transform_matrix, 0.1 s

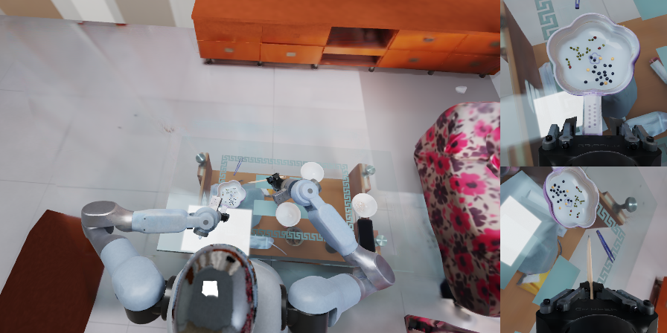R 496 -111 149, 47 41 -78, 65 43 62, 5. L 348 92 26, 33 -10 -94, -28 -96 0, 49. Camera 46 -43 1226, 43 1 -90, 8 -100 2
right matrix: -0.594 0.651 0.472 0.496 0.802 0.434 0.411 -0.111 0.063 0.623 -0.780 0.149; gripper: 0.005
left matrix: 0.900 -0.285 0.330 0.348 -0.268 -0.959 -0.095 0.092 0.343 -0.003 -0.939 0.026; gripper: 0.049

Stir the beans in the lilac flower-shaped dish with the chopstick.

right matrix: -0.692 0.522 0.499 0.482 0.717 0.579 0.389 -0.074 -0.086 0.627 -0.775 0.147; gripper: 0.000
left gripper: 0.005
